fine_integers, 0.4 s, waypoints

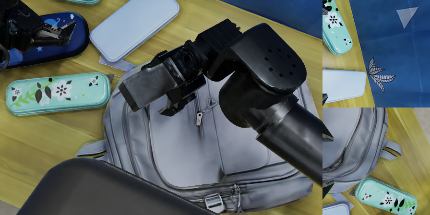R 291 87 136, -30 28 -91, 54 84 8, 61. L 361 335 150, 79 -21 -57, -26 -97 0, 107. Camera 156 14 914, 15 7 -99, 43 -90 0
29053,8749,13560,-7529,-26453,-2682,6122,36150,33504,14987,26592,-3482,13908,10660

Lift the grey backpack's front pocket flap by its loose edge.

28368,7865,11560,-2160,-31224,-607,6016,36150,33504,14987,26592,-3482,13908,10660
